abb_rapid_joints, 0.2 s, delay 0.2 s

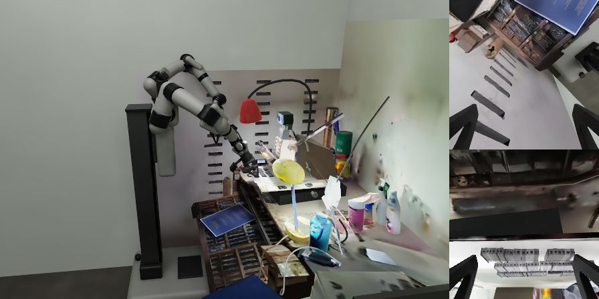R joints -68 41 -93 -101 -65 -4 -47, 454 -110 124, 50 -4 -87, 6 100 -1, 89. L joints -117 34 -127 -103 105 41 -7, 307 176 225, 1 1 -100, -71 -70 -1, 89. Camera 27 -1746 872, 15 93 -34, 99 -16 0
T_ROB_R: MoveAbsJ [-68.4,41.3,-93.1,-100.7,-64.8,-4.0,-47.0], vmax, fine, tool0;
T_ROB_R: g_MoveTo 89.3;
T_ROB_L: MoveAbsJ [-116.8,34.1,-126.6,-103.4,105.4,40.7,-6.8], vmax, fine, tool0;
T_ROB_L: g_MoveTo 89.2;

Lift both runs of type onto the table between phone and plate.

T_ROB_R: MoveAbsJ [-68.4,41.2,-93.1,-100.7,-64.8,-4.0,-47.0], vmax, fine, tool0;
T_ROB_R: g_MoveTo 83.3;
